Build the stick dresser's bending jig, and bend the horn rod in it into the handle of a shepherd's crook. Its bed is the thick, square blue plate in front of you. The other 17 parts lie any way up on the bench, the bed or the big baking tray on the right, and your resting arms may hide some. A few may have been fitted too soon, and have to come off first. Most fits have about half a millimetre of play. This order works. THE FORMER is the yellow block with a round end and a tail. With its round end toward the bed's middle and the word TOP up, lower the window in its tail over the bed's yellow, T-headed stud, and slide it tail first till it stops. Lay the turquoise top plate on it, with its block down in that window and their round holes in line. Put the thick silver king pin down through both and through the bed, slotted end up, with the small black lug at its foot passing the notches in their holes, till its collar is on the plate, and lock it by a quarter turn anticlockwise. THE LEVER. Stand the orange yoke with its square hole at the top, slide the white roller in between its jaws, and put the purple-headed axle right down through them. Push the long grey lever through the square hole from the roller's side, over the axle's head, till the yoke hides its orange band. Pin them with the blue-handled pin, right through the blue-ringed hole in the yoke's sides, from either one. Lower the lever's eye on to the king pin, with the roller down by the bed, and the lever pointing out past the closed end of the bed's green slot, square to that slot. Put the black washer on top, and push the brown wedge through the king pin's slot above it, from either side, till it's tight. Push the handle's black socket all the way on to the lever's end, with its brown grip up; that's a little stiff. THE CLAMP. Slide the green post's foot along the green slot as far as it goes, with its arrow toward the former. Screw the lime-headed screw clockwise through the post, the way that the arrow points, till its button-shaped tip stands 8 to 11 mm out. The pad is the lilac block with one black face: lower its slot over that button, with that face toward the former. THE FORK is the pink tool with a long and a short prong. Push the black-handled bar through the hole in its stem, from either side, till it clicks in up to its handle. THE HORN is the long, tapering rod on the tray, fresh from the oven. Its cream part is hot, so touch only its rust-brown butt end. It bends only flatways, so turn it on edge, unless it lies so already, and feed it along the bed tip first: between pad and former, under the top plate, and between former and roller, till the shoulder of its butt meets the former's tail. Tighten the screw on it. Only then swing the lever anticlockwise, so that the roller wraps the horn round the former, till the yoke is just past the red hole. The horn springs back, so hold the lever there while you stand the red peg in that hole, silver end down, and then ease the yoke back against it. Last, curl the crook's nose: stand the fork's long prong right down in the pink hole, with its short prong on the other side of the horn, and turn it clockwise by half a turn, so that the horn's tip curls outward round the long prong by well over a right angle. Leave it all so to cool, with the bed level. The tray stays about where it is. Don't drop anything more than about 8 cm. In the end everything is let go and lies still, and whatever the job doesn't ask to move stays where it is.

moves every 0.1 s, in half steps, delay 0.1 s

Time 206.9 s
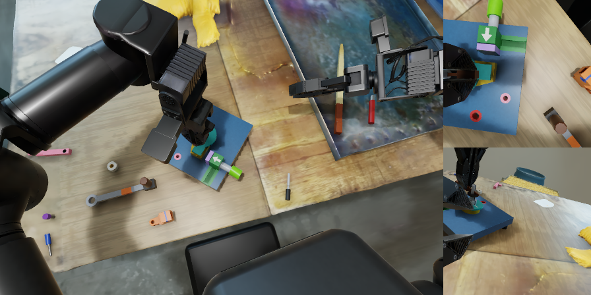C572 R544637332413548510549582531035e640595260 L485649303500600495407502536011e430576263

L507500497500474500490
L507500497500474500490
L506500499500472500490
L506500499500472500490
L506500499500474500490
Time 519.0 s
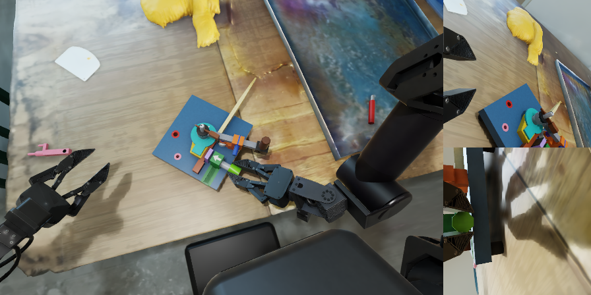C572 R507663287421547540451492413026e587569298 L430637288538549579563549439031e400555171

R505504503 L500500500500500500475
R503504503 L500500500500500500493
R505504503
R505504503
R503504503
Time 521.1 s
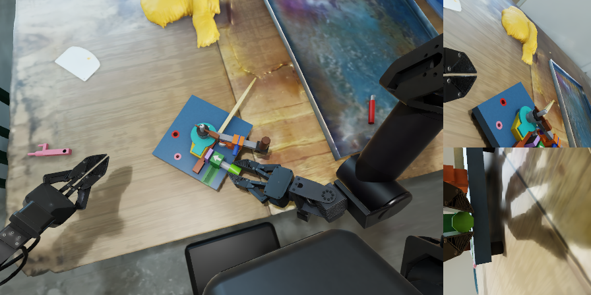C572 R507663287421547540451492413026e587569298 L435638289542544579564548440002e398563169

R503504503 L554494517511512488500e485564501
R503504503 L565490519513516489500e484568509
R503504503 L577488522513520489500e483570519
R503504503 L590488521512524491500e483568531
R503504503 L598486521514528493500e484562543
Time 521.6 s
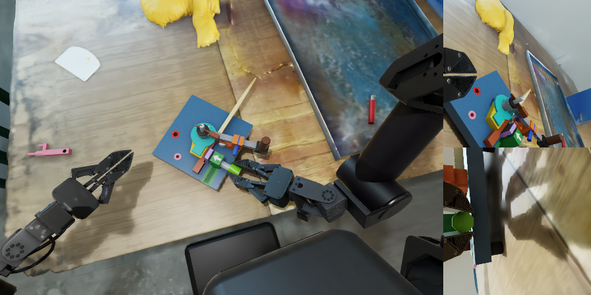C572 R507663287421547540451492413026e587569298 L452637292558532575559547435002e395578172

R503504503 L605486516513530497500e483556554
R503504503 L609488509512534501500e485544562
R503504503 L608490503511538505500e488532571
R503504503 L602498495510538511500e489520575
R503504503 L594508485509538514500e492506578
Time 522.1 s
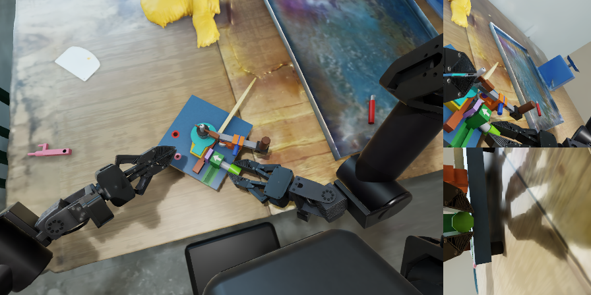C572 R507664287421547540451492413026e587569298 L478637293577528557536554424002e391587187

R503504503 L583516480508538518500e494488581
R503504503 L564518482510538527500e495470581
R503504503 L545520482511538531500e501456576
R503504503 L523528483509532533500e503450564
R503504503 L504534482506528534500e506444553
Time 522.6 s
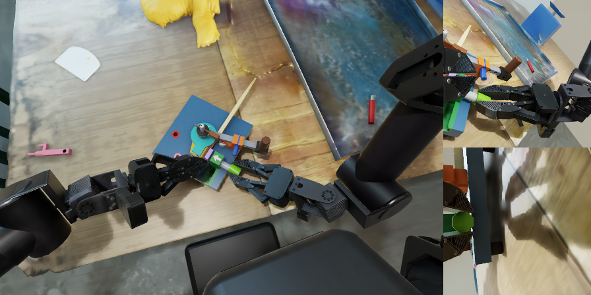C572 R507664287421547540451492413026e587569298 L492645286584543533499561421002e391583203

R503504503 L487536485506524536500e508440543
R503504503 L471534491506520534500e510438535
R503504503 L462530495505516532500e512440527
R503504503 L455526498503512531500e512446519
R503504503 L455520500504510528500e512452511
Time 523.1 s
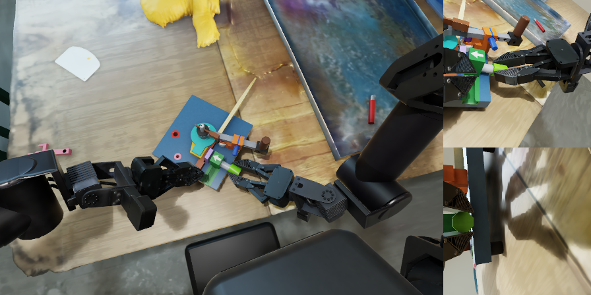C572 R507664287421547540451492413026e587569298 L486654282573565522469559425002e393570212

R503504503 L461514501505506522500e511460507
R503504503 L469510501503504515500e509470504
R503504503 L481504502502502509500e505482503
R503504503 L489502502e502492500
R503504503 L496500501
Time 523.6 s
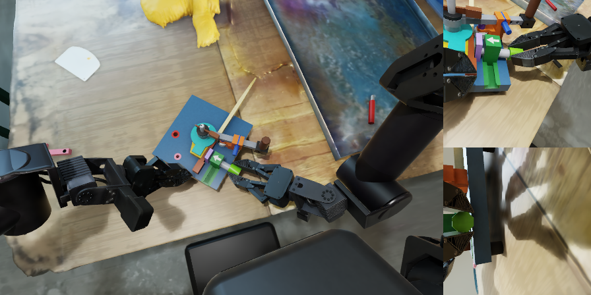C572 R507664287421547540451492413026e587569298 L479656282565573521460556428002e395563214

R503504503
R503504503
R503504503
R503504503
R503504503
R503504503
R503504503
R503504503 L501506502
R503504503 L501510502
R503504503 L501512502
R503504503 L501510502
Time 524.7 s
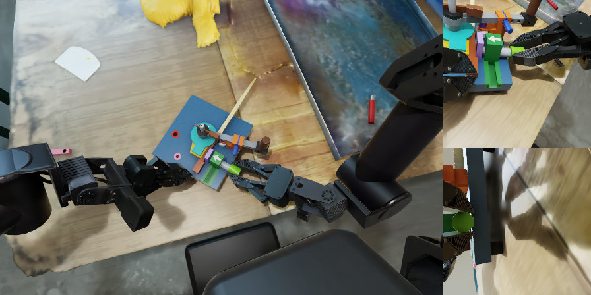C572 R507664287421547540451492413026e587569298 L480658283565573521460557428002e395563215

R503504503 L501510502
R503504503 L501508502
R503504503 L501508502
R503504503 L501508502
R503504503 L501508502
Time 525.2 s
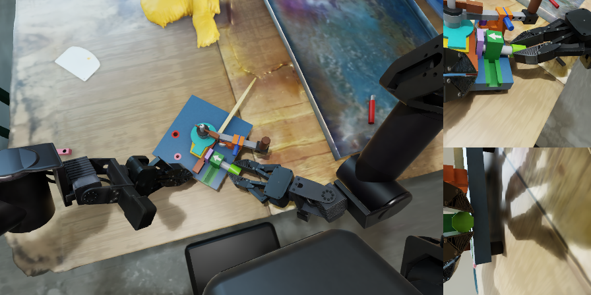C572 R507664287421547540451492413026e587569298 L480660283565573521460557428002e395564216

R503504503 L501506502
R503504503 L500504502
R503504503 L500504502
R503504503 L501504502
R503504503 L501504502
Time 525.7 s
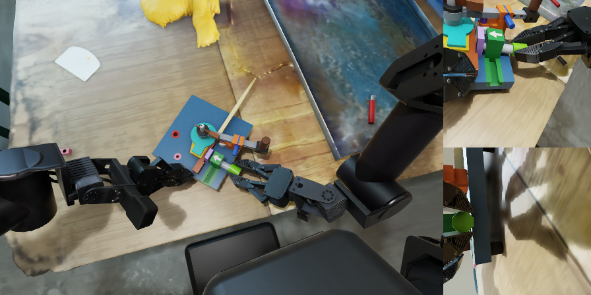C572 R507664287421547540451492413026e587569298 L480661283565573521460556428002e396564217

R503504503 L501506502
R503504503 L501506502
R503504503 L500506502
R503504503 L500504502
R503504503 L501504502
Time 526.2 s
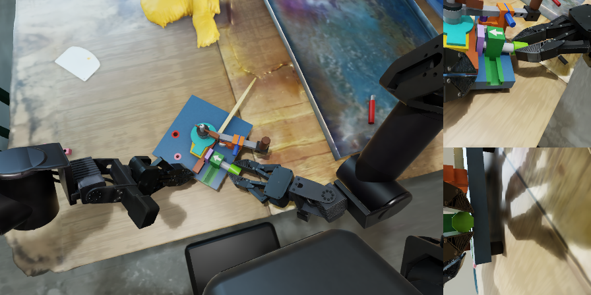C572 R507664287421547540451492413026e587569298 L481662284565573521460556428002e396564219

R503504503 L501504502
R503504503
R503504503
R503504503
R503504503
R503504503
R503504503
R503504503
R503504503
R503504503 L501500502
R503504503 L503500503
R503504503 L503500503
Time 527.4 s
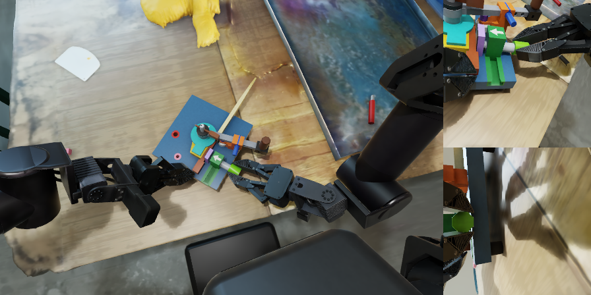C572 R507664287421547540451492413026e587569298 L481663284565573521460557428002e396564220

R503504503 L503500505
R503504503 L503500507
R503504503 L501500504
R503504503 L501500502
R503504503 L501500504
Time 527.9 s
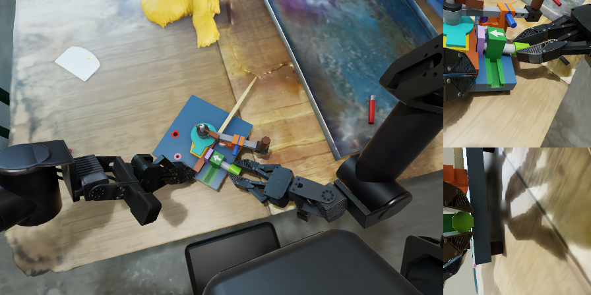C572 R507664287421547540451492413026e587569298 L481663285565573521460557428002e397564221

R503504503 L503498505
R503504503 L503498505
R503504503 L504498507
R503504503 L503498505
R503504503 L500500500
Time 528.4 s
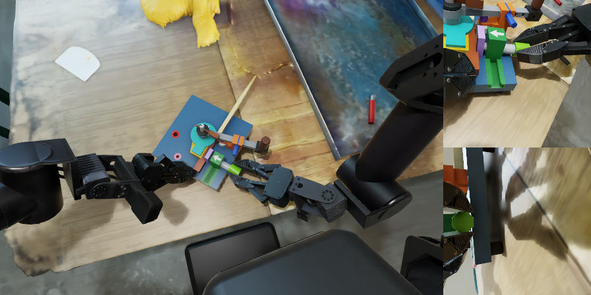C572 R507664287421547540451492413026e587569298 L482663286565573520459556428001e397564222

R503504503 L500500500500500500505
R503504503 L500500500500500500505
R503504503 L500500500500500500505
R503504503 L501500502500500500505
R503504503 L503500505500500500505
R503504503 L503498507500500500505
R503504503 L500500500500500500505
R503504503 L500500500500500500505
R503504503 L500500500500500500505
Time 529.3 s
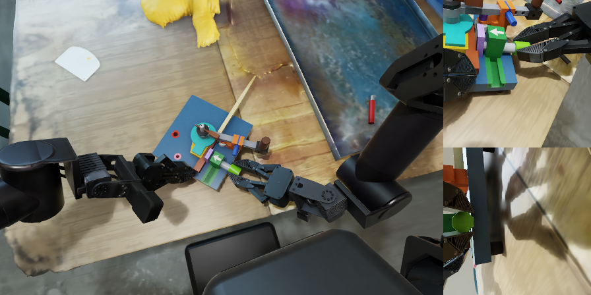C572 R507664287421547540451492413026e587569298 L482664286565574520459556428001e397564222

R503504503 L500500500500500500505
R503504503489502504490 L500500500500500500505
R503504503479502510490 L500500500500500500505
R503502503479500511490 L500500500500500500505
R503502503479500511490 L500500500500500500505
R503502503477500511490 L500500500500500500505
R503502503476502513490 L500500500500500500505
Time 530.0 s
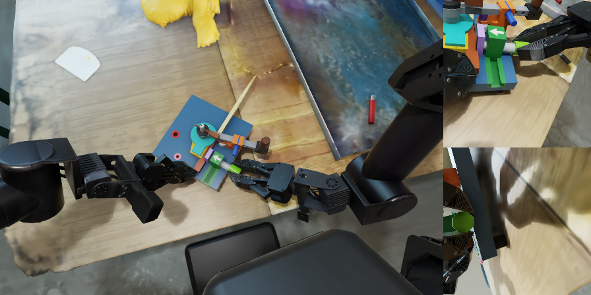C572 R507664286416546530453469417026e590569297 L482664286565574520459556428001e397564222

R503502503478502513490 L500500500500500500505
R501502502479502511490 L500500500500500500505
R501502502477500511490 L500500500500500500505
R501502502477502511490 L500500500500500500505
R501500502477502511490 L500500500500500500505
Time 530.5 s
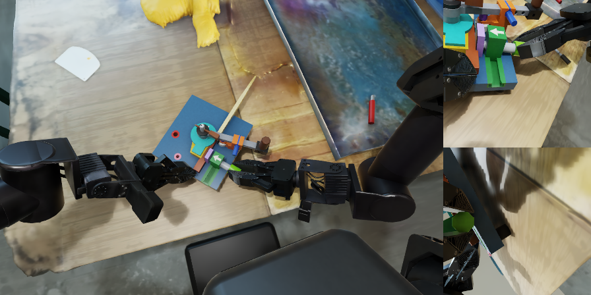C572 R507664286411541521459447426026e594569296 L482664285565574520459556428001e397564222

R501500502476502513490 L500500500500500500505
R501500502476502513490 L500500500500500500505
R501500502477502511490 L500500500500500500505
R501500502477502511490 L500500500500500500505
R501500502476500513490 L500498500500500500505
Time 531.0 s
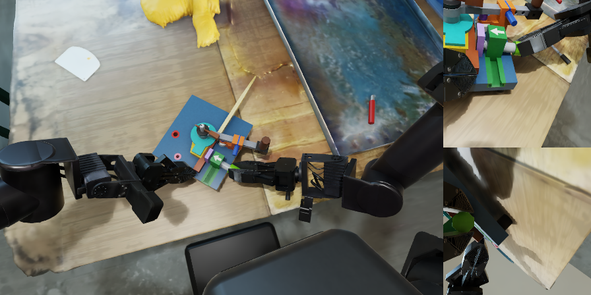C572 R506663286407534513465428440026e603570294 L482664285565574520459556428001e397564222

R501500502476500513490 L500498500500500500505
R501500502478502513490 L500500500500500500505
R500500502478502513490 L502500500500500500505
R500500500500500500490 L502500500500500500505
R500500500500500500490 L502500500500500500505
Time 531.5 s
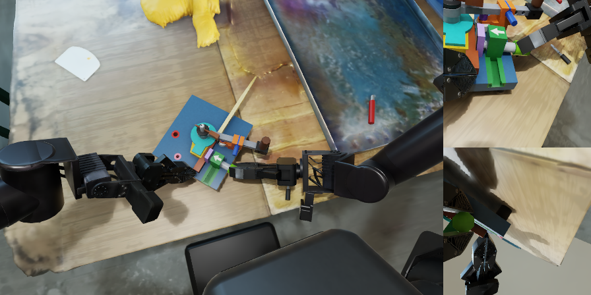C572 R506663286404527508472417451026e609573292 L482664286565574520459555428001e397564222

R502498499 L502500500500500500505
L502498500500500500505
L502498500500500500505
L502498500500500498505
R500500498500500500522 L502498500500500498505
R500500498500500500522 L502498500500500500505
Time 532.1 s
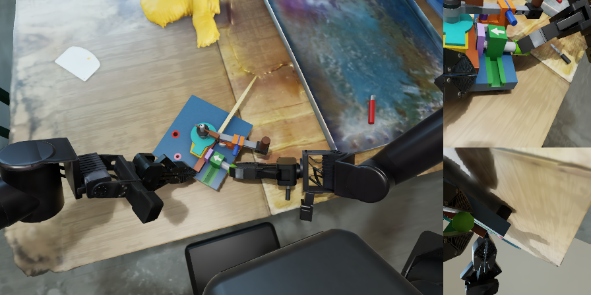C572 R507663286404527508473416453027e609573291 L482664285565574520459556428001e397564223

R500498498500500500520 L500498502500500500505
R499496498500500502508 L500498502500500500505
R497496497 L500498500500500500505
R497496497 L500500500500500500505
R498496500 L500500502500500500505
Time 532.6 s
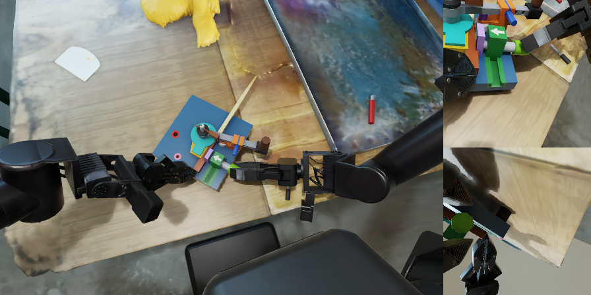C572 R507663286404527508472416453046e610573291 L482664285565574520459555428001e397564223

L500500502500500500505
R506494501 L500500500500500500505
R515494499 L500500500500500500505
R521496499 L500500500500500500505
R521496499 L500500500500500500505
R519496498 L500500502500500500505
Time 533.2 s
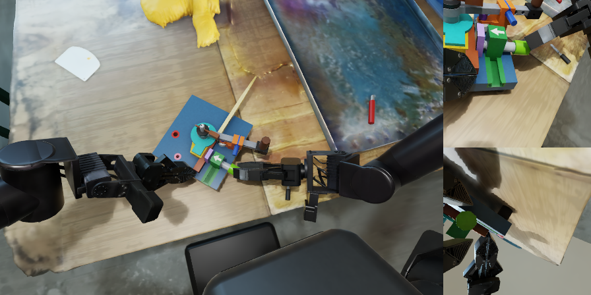C572 R510662286404526508473416453046e612571290 L482664285565574519458555428001e397564223

R517496498 L500500502500500500505
R515498499 L500500500500500500505
R513498499 L500500500500498500505
R513498499 L500500500500498500505
R513498499 L500500500500500500505
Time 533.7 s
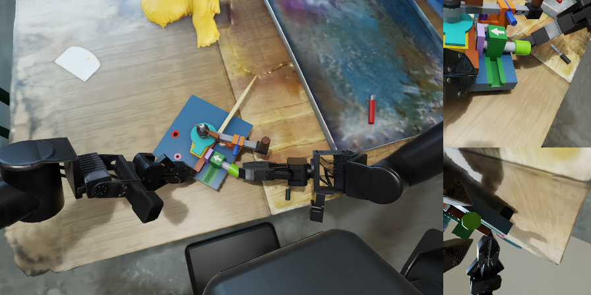C572 R513661286404527508473416453046e614569288 L482664285564574520459555428001e397564223

R513498499 L500500500500500500505
R511498498 L500500500500500500505
R507500497 L500500502500500500505
R509486498 L500500500500500500505
R513474499 L500500500500500500505
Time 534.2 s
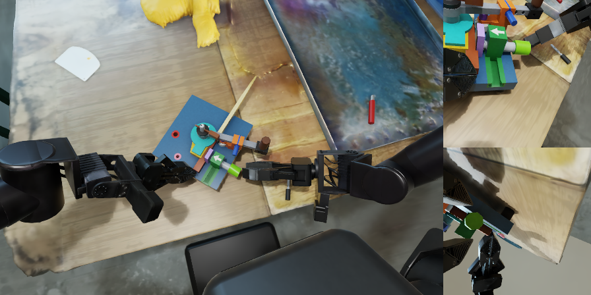C572 R515660285404527508473416453046e615567287 L482664285564574519459555428001e397564223

R508480502 L500500500500500498505
R503494503 L500500502500500498505
L500500502500500500505
L500500500502500500505
L500500500502500500505
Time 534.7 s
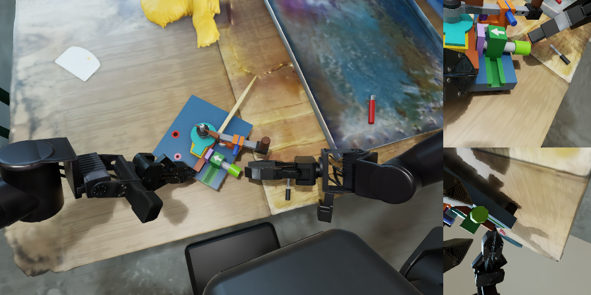C572 R516657286404527508473416453046e616564286 L482664285565574519459555428001e397564222

L499500498500500500505
L496500493498500500505
L494484490499500498505
L492470490
L492462492
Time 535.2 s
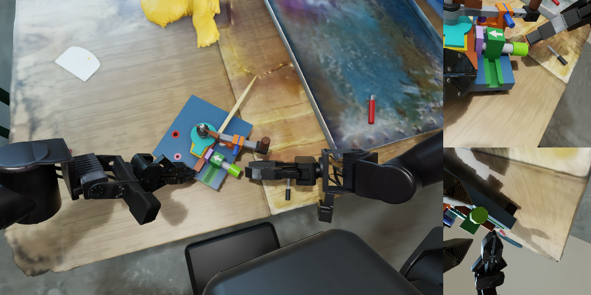C572 R516657286404527508473416453046e616564286 L481660284566573519459556428002e396563219

L494462492
L494462492502498500500
L494462492
L495476497
L496494499
